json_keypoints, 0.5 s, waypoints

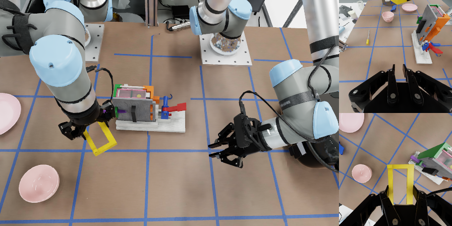R 564 -154 222, -1 0 -100, -54 84 0, 68. L 611 203 171, -2 -64 -77, -100 4 0, 27. Camera 826 17 823, -47 7 -88, 2 100 7
{"right": {"points": [565.5, -153.4, 342.0, 587.9, -190.7, 221.8, 540.7, -116.8, 222.1]}, "left": {"points": [613.2, 279.3, 263.6, 586.9, 203.7, 171.1, 634.1, 202.0, 171.2]}}

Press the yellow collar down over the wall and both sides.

{"right": {"points": [429.9, -60.4, 363.7, 453.1, -64.3, 243.6, 405.5, -57.4, 243.8]}, "left": {"points": [613.3, 279.3, 263.8, 586.7, 203.8, 171.2, 634.5, 201.9, 171.3]}}
